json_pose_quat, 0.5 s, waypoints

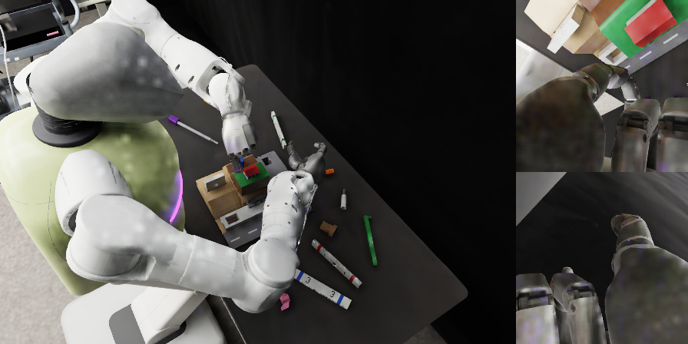R 571 -13 147, 27 90 -36, -89 37 26, 71, tips -50 -52 204, -48 -135 202, -20 -74 103, 1 -77 96, 20 -84 87. L 349 -1 181, 7 -8 -99, -3 -100 8, 0, tips -37 89 190, -37 95 190, -20 74 102, 0 76 96, 18 82 86. Camera 68 -598 1023, 30 52 -80, 86 -50 0
{"right": {"position": [0.571, -0.013, 0.147], "rotation": [0.403, -0.396, 0.722, 0.400], "gripper": 0.071, "thumb": [-0.050, -0.052, 0.204], "index": [-0.048, -0.135, 0.202], "middle": [-0.020, -0.074, 0.103], "ring": [0.001, -0.077, 0.096], "little": [0.020, -0.084, 0.087]}, "left": {"position": [0.349, -0.001, 0.181], "rotation": [0.038, 0.999, -0.014, 0.036], "gripper": 0.000, "thumb": [-0.037, 0.089, 0.190], "index": [-0.037, 0.095, 0.190], "middle": [-0.020, 0.074, 0.102], "ring": [0.000, 0.076, 0.096], "little": [0.018, 0.082, 0.086]}}

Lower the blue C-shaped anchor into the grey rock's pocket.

{"right": {"position": [0.585, -0.004, 0.070], "rotation": [0.300, -0.551, 0.752, 0.201], "gripper": 0.072}}
